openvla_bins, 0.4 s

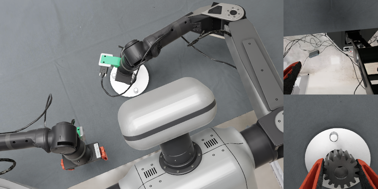R -63 -77 1272, -25 13 96, 20 -96 18, 42. L -159 209 1131, 15 42 90, 95 -30 -2, 97. Camera 1316, 0 -18 -98

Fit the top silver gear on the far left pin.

116 128 129 129 130 138 72 128 128 128 128 128 128 255
